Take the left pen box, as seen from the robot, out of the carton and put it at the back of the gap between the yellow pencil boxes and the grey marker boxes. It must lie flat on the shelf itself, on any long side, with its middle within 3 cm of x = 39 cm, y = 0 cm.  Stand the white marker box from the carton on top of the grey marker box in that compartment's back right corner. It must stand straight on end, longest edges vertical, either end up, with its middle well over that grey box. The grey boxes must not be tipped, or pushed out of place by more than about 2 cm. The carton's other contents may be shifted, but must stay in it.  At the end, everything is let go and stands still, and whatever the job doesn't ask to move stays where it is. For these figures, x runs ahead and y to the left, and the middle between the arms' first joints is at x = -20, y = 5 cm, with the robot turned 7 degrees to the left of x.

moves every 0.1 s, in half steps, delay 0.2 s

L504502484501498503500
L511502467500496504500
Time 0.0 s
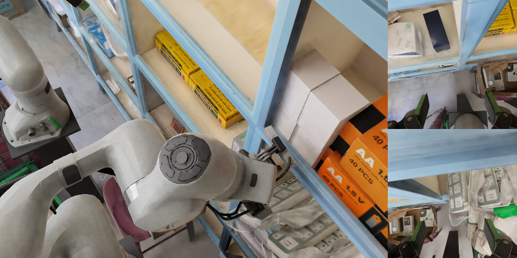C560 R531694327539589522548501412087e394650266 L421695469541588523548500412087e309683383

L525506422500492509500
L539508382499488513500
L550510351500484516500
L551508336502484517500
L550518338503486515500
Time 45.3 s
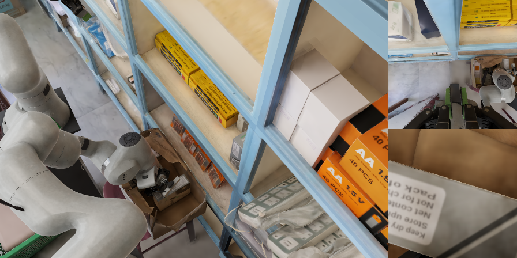C560 R470861385525595483439502421000e393712356 L424697456530593521557500418017e305681390

hold
R504502500
R506504501
R506504501
R506504501
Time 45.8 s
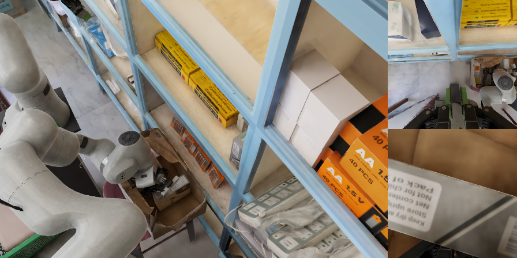C560 R469859385524596483439502421000e393709356 L424697456530593521557500418017e305681390

R506504501
R506504501
R506504501
R506504501
R502492505
R500480509498500496500
R492452514500498500500
R484426516502498505500
R475402507513490526500e502392497
R469384498524482543500e526352508
R469378485520466550514e531344506
R472374477514452549506e536344502
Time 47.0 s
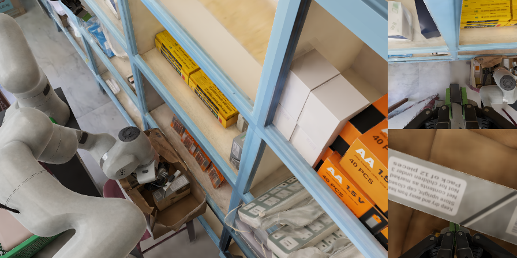C560 R470852389523597489442504419000e392704355 L424697455530593521557500418017e305681390

R472384473505442544515
R471398470502436538500
R470422467500432532522
R475442463498428529514
R480462459497426526528
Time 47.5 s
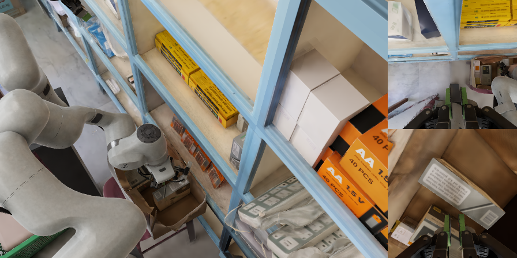C560 R471834387503600498474499403015e396685356 L424697455530593521557500418017e305681390

R486474455495426525516e509476496
R489480455493424524530e507486499
R493482455493424521517
R496484459494428519526
R498486460495434518513
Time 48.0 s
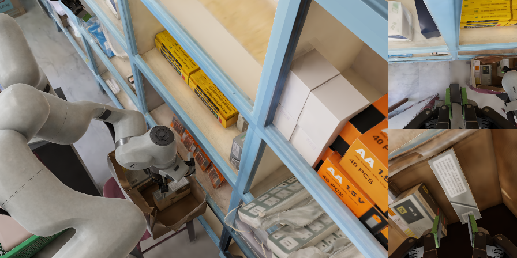C560 R470828381491600497523499403051e398679355 L424697455530593521557500418017e305681390

R496490470494456515511
R495494476492476509500
R493496484493490508500
R493498487494494506500
R493498487494496506500
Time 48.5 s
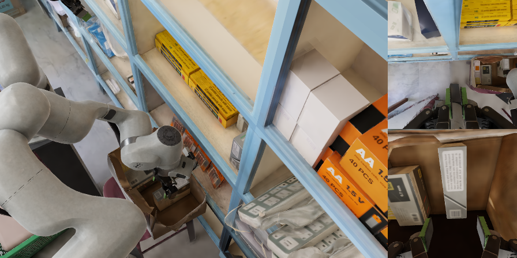C560 R470826377487599493553501415070e399679356 L424697455530593521557500418017e305681390

R493498487494498506500
R496496491495500504500
R498496495
hold
hold
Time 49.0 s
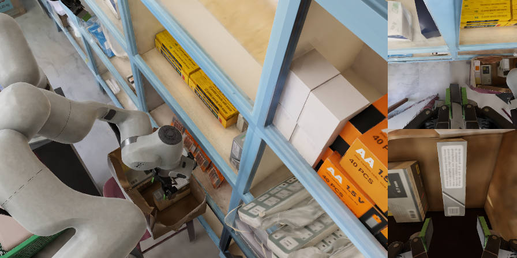C560 R469826375485598491555500416070e399679356 L424697455530593521557500418017e305681390

hold
hold
hold
hold
hold
hold
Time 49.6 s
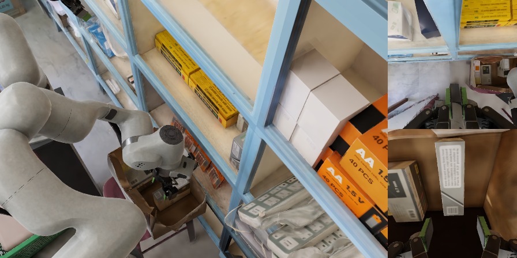C560 R470826375485598490554500416070e400679356 L424697455530593521557500418017e305681390

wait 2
R500512504
R505526507501498498500
R510552510503498495500
R516576516504498493500
R521592516505498491500
R527602513505498491500
R530594508504498493500
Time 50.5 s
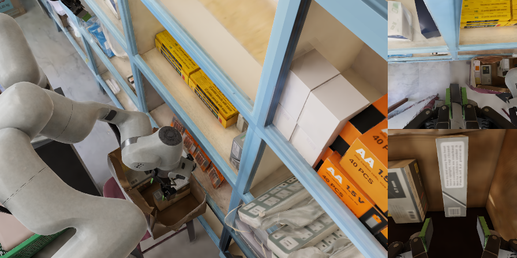C560 R468831376484598490554500416070e400681357 L424697455530593521557500418017e305681390

R528584507504496493500
R526564508504496493479e495572513
R521546512506496494479
R516532512507498495480
R513526510506498497500
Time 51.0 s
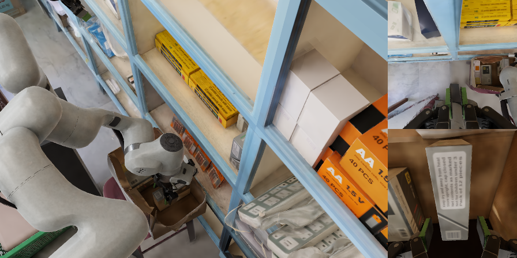C560 R470840375486598489554499416062e401690361 L424697455530593521557500418017e305681390

R511522509506498497500
R511522509506498497500
R510522506
R511518501
R507512499
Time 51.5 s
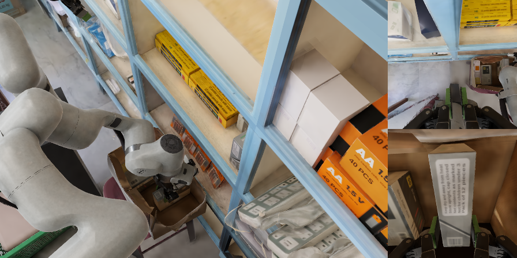C560 R470842377486599491554500416049e400693361 L424697455530593521557500418017e305681390

R504504500
hold
R498494503500500500460
R498494503500500500460
R496494502500500500460
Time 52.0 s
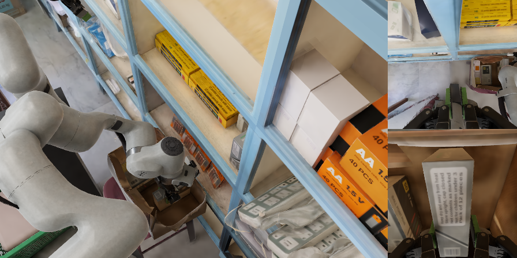C560 R472845377488599491555500416049e400696361 L424697455530593521557500418017e305681390

R497494501500500500460
R498494499500500500460
R498494499500500500460
R497494498
R496494500
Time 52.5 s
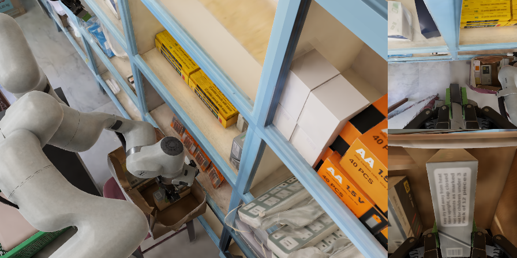C560 R472845377488599492555500416042e400696361 L424697455530593521557500418017e305681390

R496494500
R496494500
R496494500
R496494500
R497494498
R498496496
R498496495
R499496493
R499498493
R500498496
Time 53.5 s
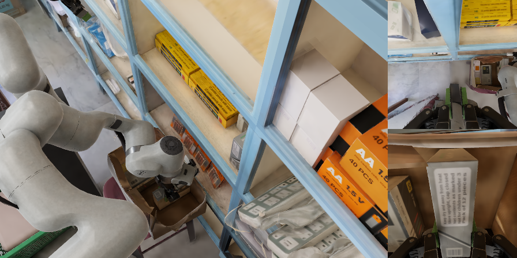C560 R472844377488599492555500416042e400695361 L424697455530593521557500418017e305681390

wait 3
R494490494
R491478492
R479452484
R470426481
R472390484503506499490
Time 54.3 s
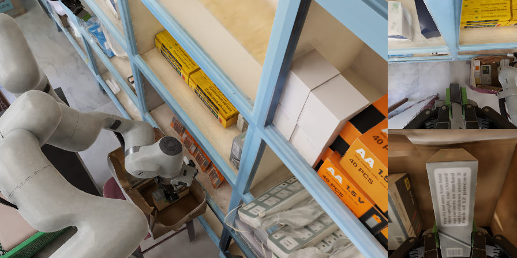C560 R471843376488599491555499417042e399691359 L424697455530593521557500418017e305681390

R474362490503510499490
R479340497505514498490
R478330502505516498490e489346402
R477322508509518496490e493342379
R474320513509518492490
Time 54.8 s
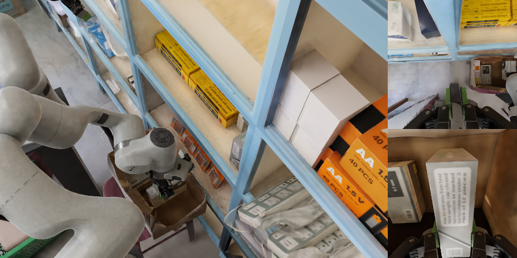C560 R468823374491599492554498416042e395676350 L424697455530593521557500418017e305681390

R474320517513518485490
R471320523517518478490
R471322527519518470490
R473320531522516462490
R481316538524516454490e408568248
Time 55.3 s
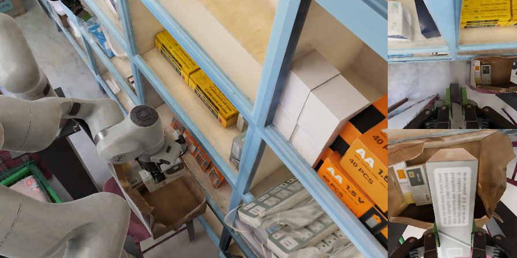C560 R466789375499600498546498411042e392652322 L424697455530593521557500418017e305681390

R493304549527516444490
R510300556528516438490
R524294559530516434490
R540306559529516432490
R547318559528516433490
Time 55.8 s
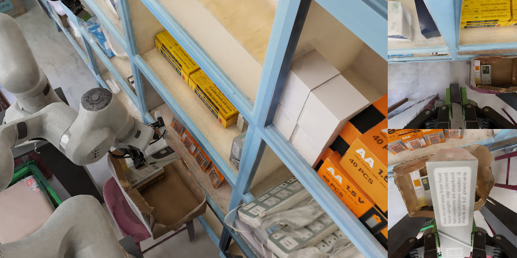C560 R460762377520598505537497407042e386652285 L424697455530593521557500418017e305681390

R556340559525518436490
R558356560524518438490
R562368560521518438490
R565376560519518437490
R569376562520518436490
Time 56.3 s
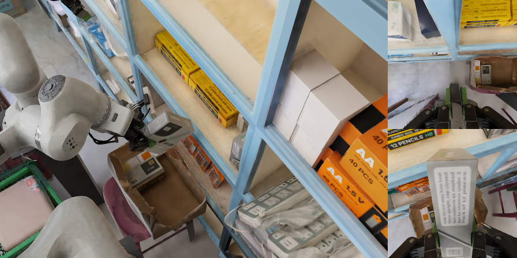C560 R470739382552584512527497404042e374675272 L424697455530593521557500418017e305681390

R568374563521518434490e460612567
R553386557519516442490e469590558
R537402553516512452490
R514424545514506467490
R503438539511502476490
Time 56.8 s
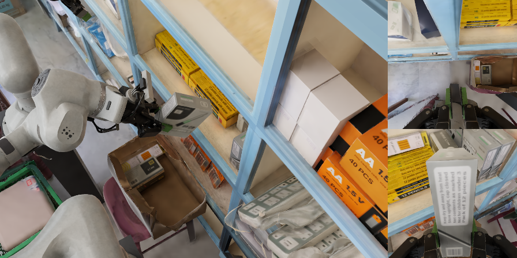C560 R483726387576564510516497401042e369687279 L424697455530593521557500418017e305681390

R496444535509500480490
R493448533508500482490
R493448533508500482490
R493448533510500483490
R496452528510500483490
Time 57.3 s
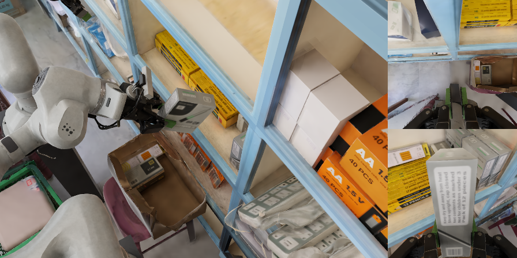C560 R485723389579560510514497401042e368690282 L424697455530593521557500418017e305681390

R500462516506502485490
R503472506504502489490
R504484500501502494490
R502494497
R498502495
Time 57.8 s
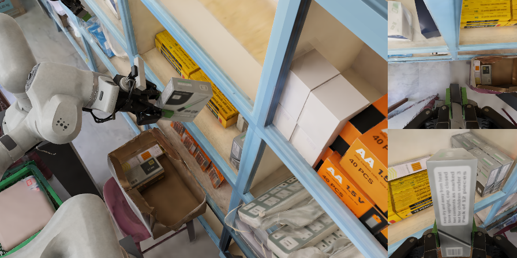C560 R484717393583554512515500401042e367694284 L424697455530593521557500418017e305681390

R498506496
R497508498
R496506500
R496506500
R496506500
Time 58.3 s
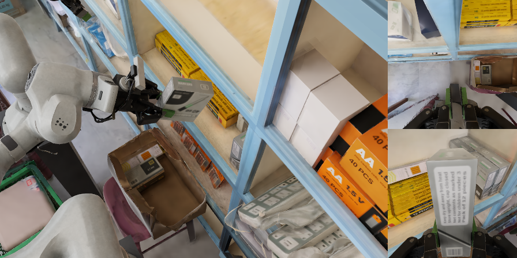C560 R485716393584552511514500401042e366696285 L424697455530593521557500418017e305681390

R496506500
R496506500
R495504502
R511502501501498498490
R525500500502498492490
R567492499503498479490
R608486499505498466490e493504561
R645480495508502454490e494514596
R664478490506504448490
R662482490506502453490
R656484492504502456490
R642486493504500468490
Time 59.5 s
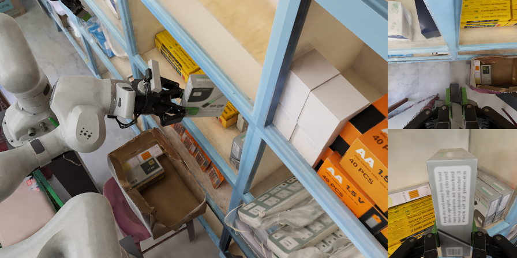C560 R504713393594532514515500401042e366699297 L424697455530593521557500418017e305681390

R630490493504500477490
R619494496504498489490
R612502501505498496490
R609510506504496500490
R609512506502496504490
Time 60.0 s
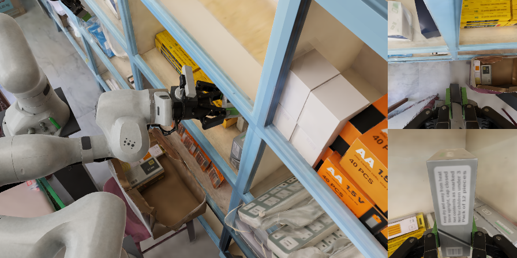C560 R529710391598513513513498401042e372700325 L424697455530593521557500418017e305681390

R609512506
R612512506
R597512507
R586514507502496501490
R558516507
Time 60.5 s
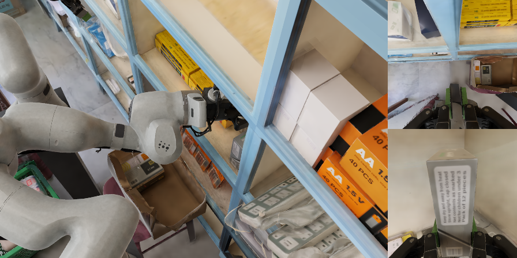C560 R551712391598513513514499401042e388691349 L424697455530593521557500418017e305681390

R536520506
R519520506
R511520504
R507512504
R506506501
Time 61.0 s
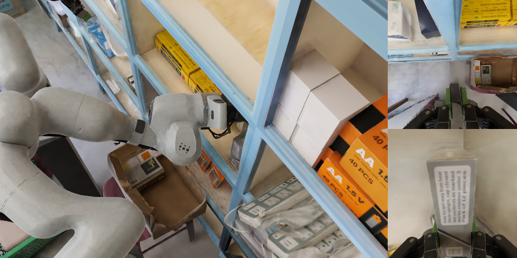C560 R559715392598514514514500401042e398687358 L424697455530593521557500418017e305681390

R506504501
R506504501
R506504501
R506504501
R504504500
R504504500
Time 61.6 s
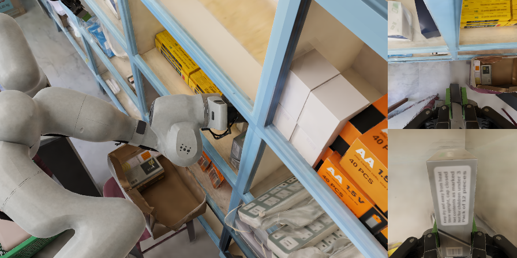C560 R560715392598513515515499401042e399687359 L424697455530593521557500418017e305681390

R503504499
hold
hold
hold
hold
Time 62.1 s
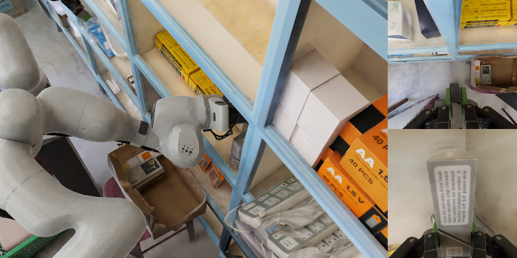C560 R560715392598512515516500401042e400688360 L424697455530593521557500418017e305681390

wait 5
R498502499499500502518
R498502499499500502518
R498502499499500502518
R498502499499500502513
R501496498
R501492498
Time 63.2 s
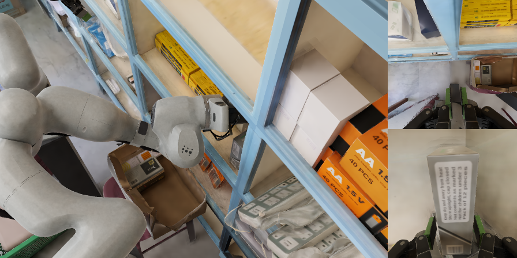C560 R560717393598514516516501401060e400687359 L424697455530593521557500418017e305681390

R502492497
R502492497
R502492497
R501492498
R501496498
R489498496
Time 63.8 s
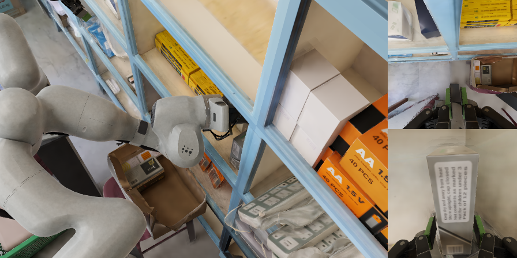C560 R560716392598514516516501401060e400686359 L424697455530593521557500418017e305681390

R475500495
R452500491
R429500487
R425498483
R428494480
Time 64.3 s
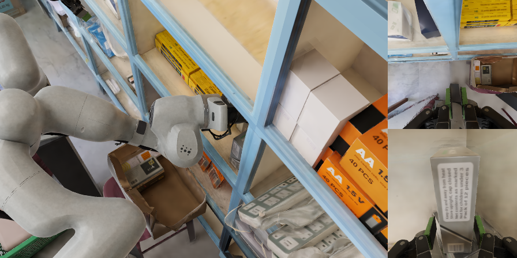C560 R557716393598515516516500401060e398686357 L424697455530593521557500418017e305681390

R452488480503502495500
R474486481506504494500
R491484483507504492500
R499484486507504492500
R500484488507504492500
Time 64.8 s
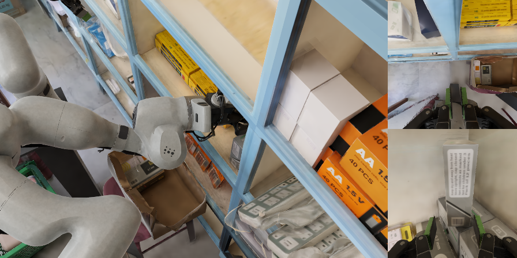C560 R549718392597517517518498402060e390686350 L424697455530593521557500418017e305681390

R499484490505504491500
R498486492504504493500
R497490494501502494500
R495496497
R494500499
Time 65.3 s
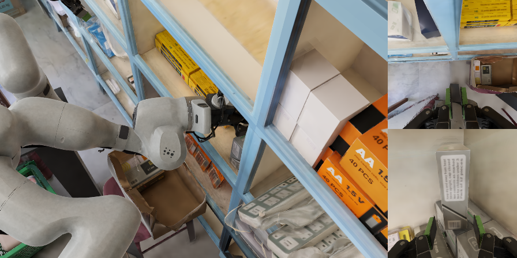C560 R549716390598515516516500401060e389687350 L424697455530593521557500418017e305681390

R496504500
R498504499
R500504500
hold
hold
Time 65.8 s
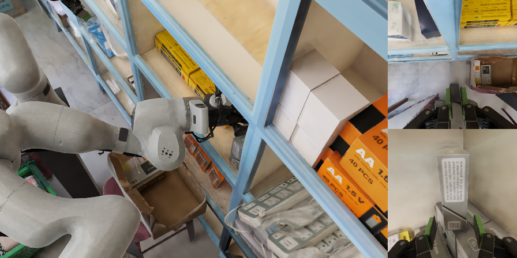C560 R548715390598513516516500401060e388691349 L424697455530593521557500418017e305681390

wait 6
R498506512501498503460
R496508523500498504460
R492512546500496509460
R488514567499494511460
R496514571499494511473
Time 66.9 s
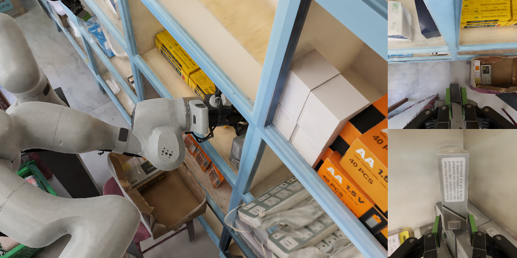C560 R548716391598513516516500401026e388691349 L424697455530593521557500418017e305681389

R507510568497494510480
R531506552498496508495
R553502537496496507500
R563502522495498504500
R565500516495496504500
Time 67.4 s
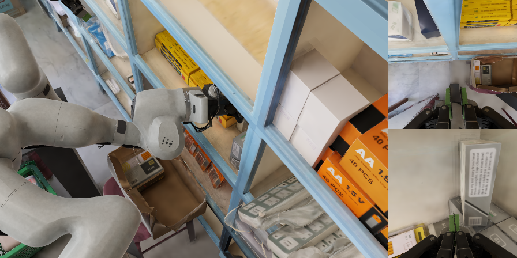C560 R549718400597516517517502402000e390689351 L424697455530593521557500418017e306681389

R552500506495494504500
R536502497495494504500
R526504490495494504500
R520504486495494504500
R519506479495494504500
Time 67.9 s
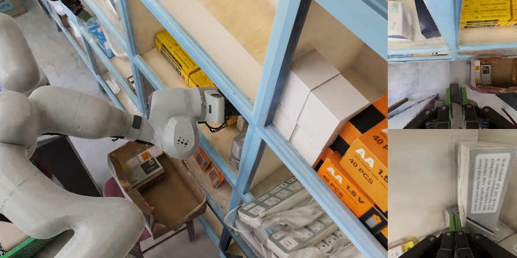C560 R557717398597517516516502401000e398686358 L424697455530593521557500418017e306681389

R520506472495494504500
R520506468495494504500
R521506466495494504500
R520506468495496504500e538464510
R518506471495496504500e534470510
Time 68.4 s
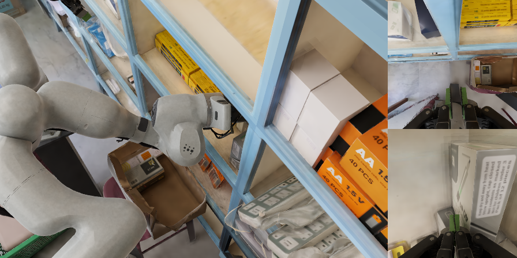C560 R561717393597517517517502401000e403682359 L424697455530593521557500418017e306681389

R513504482496496502500
R508500491
R504500498
hold
R504500500
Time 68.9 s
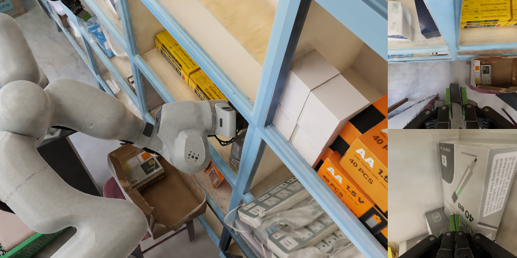C560 R563718389597518517517500402000e406679361 L424697455530593521557500418017e306681389

R504498500
R504498500
hold
hold
hold
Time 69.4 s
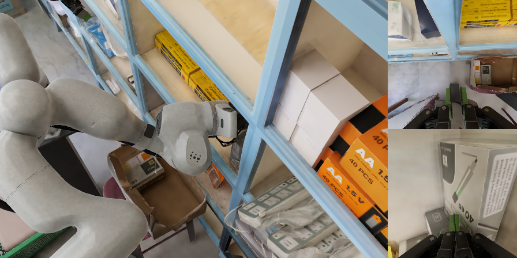C560 R563718389597518519519500402000e407679361 L424697455530593521557500418017e306681389

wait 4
R489498503
R479498504
R450494511
R421490513
R384486506497500501500
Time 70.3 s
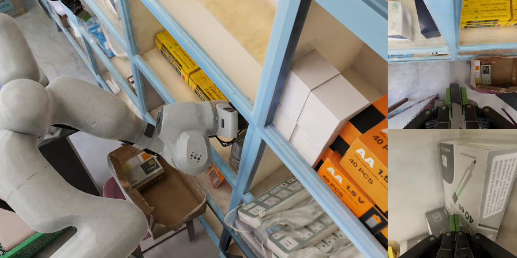C560 R563718389596519519519501402000e404677358 L424697455530593521557500418017e306681389

R359482494
R343478478501500498514
R336474465500498496509
R338468457500498496540
R343460453499500493530
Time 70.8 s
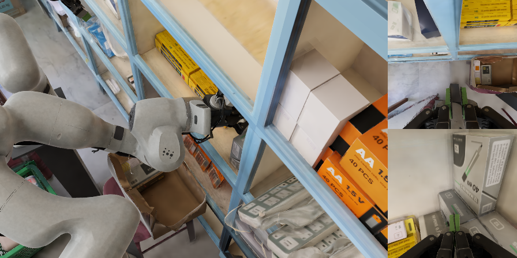C560 R543719391595524521521501402006e388677343 L424697455530593521557500418017e306681389

R351456455501500494540
R358450459504500493540
R390450468508500491540
R420452475509500489538
R459456484509502489525
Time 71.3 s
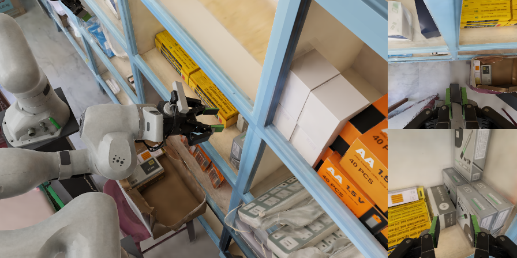C560 R512719383593531521523497403062e368685301 L424697455530593521557500418017e306681389

R485464489509502492512
R499470497508504493500
R500476500509504496500
R499478502509502496500
R496480502509502496500
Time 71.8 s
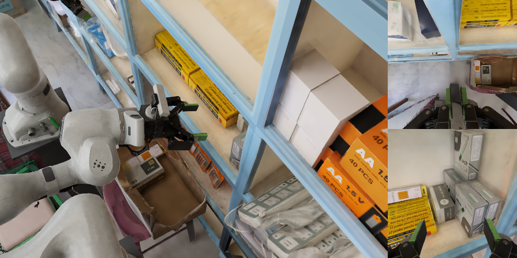C560 R507716381594528522523497403087e367693285 L424697455530593521557500418017e306681389

R496480502507502495500
R495486504
R494492506
R493498505
R494502503
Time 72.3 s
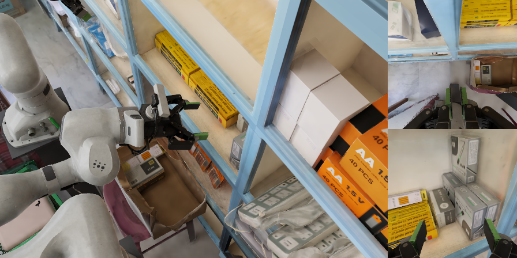C560 R507713381594526521522501402087e366695285 L424697455530593521557500418017e306681389

R496504502
R497506501
R498506499
R498506499
R500506500
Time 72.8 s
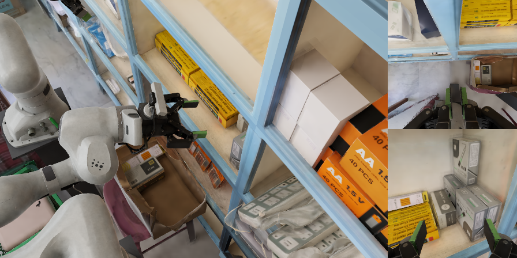C560 R507713381595524522522500402087e366697285 L424697455530593521557500418017e306681389

R500506500
R500506500
R500506500
R500504500
R500504500
R500504500 L500500500500500500540
R500504500 L500500500500500500540
R500504500 L500500500500500500540
R500504500 L500500500500500500540
R500504500 L500500500500500500540
R500504500 L500500500500500500534
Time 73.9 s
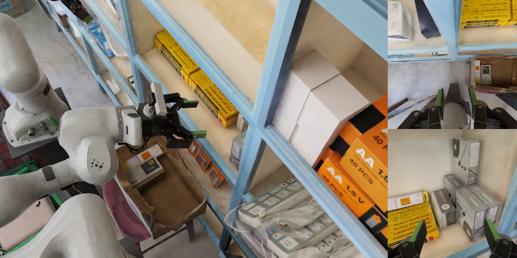C560 R507713381595524522522500402087e366697285 L424697455530593521557500418053e306681389

L500500500500500500522
L500500500500500500511
hold
hold
hold
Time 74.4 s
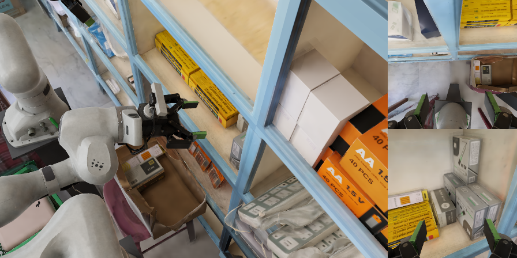C560 R506714381594525522522500402087e366697285 L424697455530593521557500418087e306681389

hold
hold
hold
hold
hold
